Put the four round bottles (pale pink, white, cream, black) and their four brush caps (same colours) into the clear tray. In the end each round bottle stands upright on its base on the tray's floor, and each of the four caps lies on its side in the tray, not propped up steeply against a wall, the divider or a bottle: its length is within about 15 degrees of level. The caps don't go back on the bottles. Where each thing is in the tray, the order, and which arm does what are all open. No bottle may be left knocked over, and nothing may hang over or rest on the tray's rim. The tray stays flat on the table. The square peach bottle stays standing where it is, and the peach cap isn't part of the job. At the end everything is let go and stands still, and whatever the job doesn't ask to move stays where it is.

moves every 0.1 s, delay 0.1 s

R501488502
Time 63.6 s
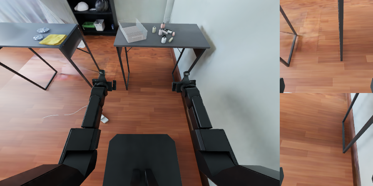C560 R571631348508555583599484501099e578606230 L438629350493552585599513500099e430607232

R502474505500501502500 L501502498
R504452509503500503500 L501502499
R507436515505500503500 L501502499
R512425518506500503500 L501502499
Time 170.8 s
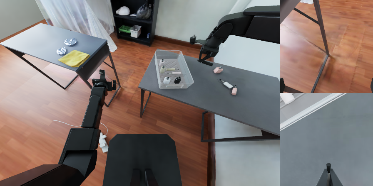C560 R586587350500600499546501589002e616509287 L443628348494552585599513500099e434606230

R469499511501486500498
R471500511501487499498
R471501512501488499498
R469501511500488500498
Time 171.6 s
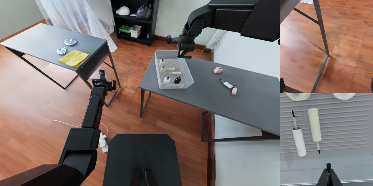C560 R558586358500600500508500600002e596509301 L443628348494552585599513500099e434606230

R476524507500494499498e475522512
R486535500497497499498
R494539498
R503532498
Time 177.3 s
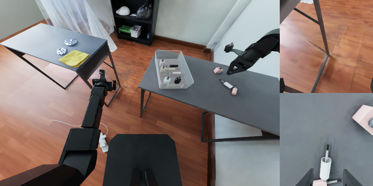C560 R626591331500600501580499560032e637512260 L443628348494552585599513500099e434606230

R514512488499503500500
R513513488499503499500
R512511488498503499500
R510508489
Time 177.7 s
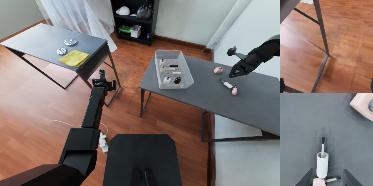C560 R629594328500600502582499557032e638513258 L443628348494552585599513500099e434606230

R508508491
R507509491
R507511490
R506511490
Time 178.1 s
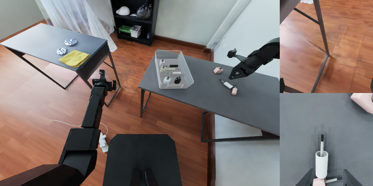C560 R630596327500600501583499556032e639513258 L443628348494552585599513500099e434606230

R505508492
R505505493
R505503494
R505503495
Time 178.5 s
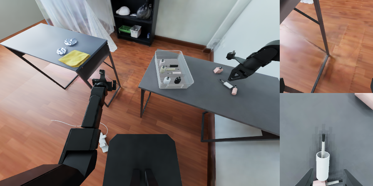C560 R631598326500600501583500556032e639514258 L443628348494552585599513500099e434606230

R505503494
R504502496
R502501498
hold
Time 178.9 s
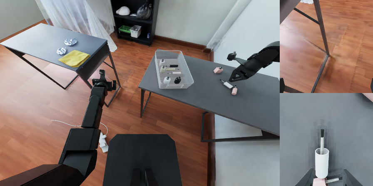C560 R632599325500600500583500556032e639514257 L443628348494552585599513500099e434606230

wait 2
R499508497
R498517494
R498523490
R498522490
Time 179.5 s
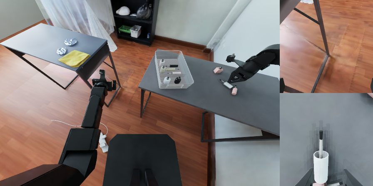C560 R632603324501600501583499555032e639515257 L443628348494552585599513500099e434606230

R497515493
R496511496
R496507498
R496504499
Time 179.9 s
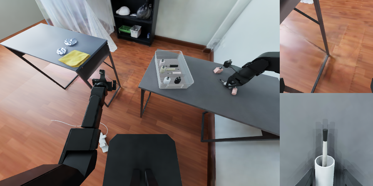C560 R633608321501600500584499555032e639516258 L443628348494552585599513500099e434606230

R496502500500499501479
R496502500500499501479
R496502500500499500488
R496502500500499501494
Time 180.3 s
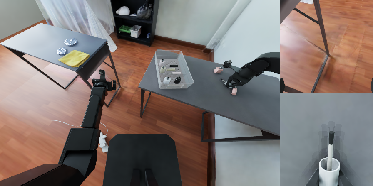C560 R633608321501600500584499555018e639517258 L443628348494552585599513500099e434606230

R496501499500499501494
R496502499500499500494
R495488505500499500504
R494474510
R486459523502497502500
R479449535504495502500
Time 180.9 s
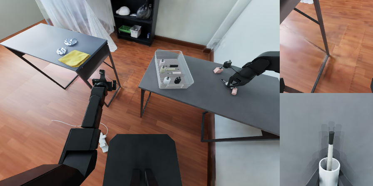C560 R633605320502600496583501556018e639516258 L443628348494552585599513500099e434606230

R477461533505495502500
R477477527505495502500e495498510
R484486516503496501500
R487488513503497501500
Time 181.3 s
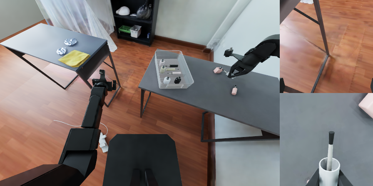C560 R627594328501600499580500560017e637513260 L443628348494552585599513500099e434606230

R488493510501497501500
R486492512501497501500
R487490513502497501500
R487489514503497501500
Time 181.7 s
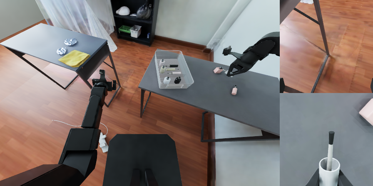C560 R625593329501600498579501562017e637513261 L443628348494552585599513500099e434606230

R490489512503498501500
R491489511503498501500
R492489511503499501500
R492489511503499501500
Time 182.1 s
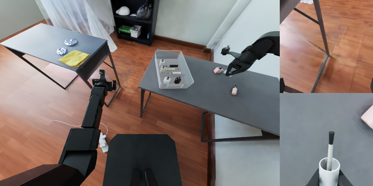C560 R624593330501600498578501563017e636513262 L443628348494552585599513500099e434606230

R493489511503499501500
R493489511503499501500
R494492509
R497496504
R499499501
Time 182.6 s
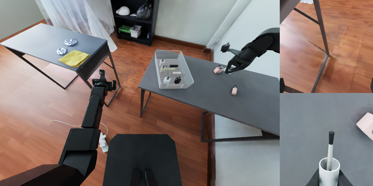C560 R622591332500600500577500564017e636513263 L443628348494552585599513500099e434606230

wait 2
R490498507500497500500
R481497512500494500500
R470498518500491501500
R469499519500490500500
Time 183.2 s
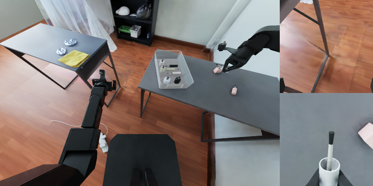C560 R617590335500600500574500568017e634513266 L443628348494552585599513500099e434606230

R471500519500489500500
R472499518500488500500
R474500519501488499500
R474500520501488499500
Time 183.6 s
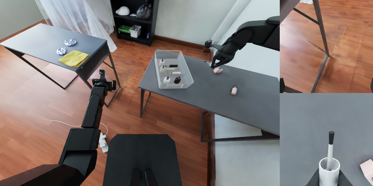C560 R604590342499600499560501580017e627513276 L443628348494552585599513500099e434606230

R473500520500488499500
R473501520500487499500
R473501520501487499500
R474501520501487499500
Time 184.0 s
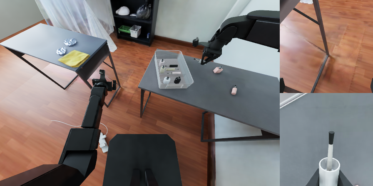C560 R591590349499600499543501590017e618514286 L443628348494552585599513500099e434606230

R474500520500487499500e470499524
R474500521501488499500
R475500521501488498500
R476503518500489498500
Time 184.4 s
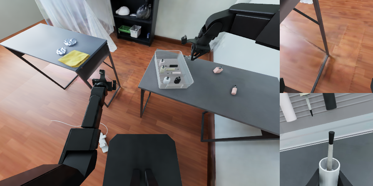C560 R578589357498600500522501598017e606514295 L443628348494552585599513500099e434606230

R476503520500490498500
R474503519500491499500
R475507520500493500500
R476513518500493500500
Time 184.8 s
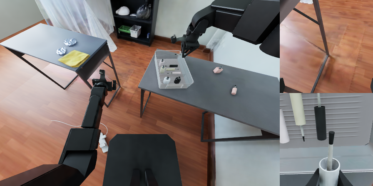C560 R567589364500600500504500600017e592514303 L443628348494552585599513500099e434606230

R485524512
R492533504498501500500
R502535497497501499500
R503530496497502499500
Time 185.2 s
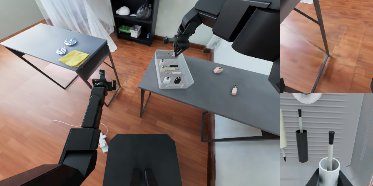C560 R559594370499600502498498600017e579517308 L443628348494552585599513500099e434606230

R505525496
R503523495
R506524493497500498500
R506523493497500498500
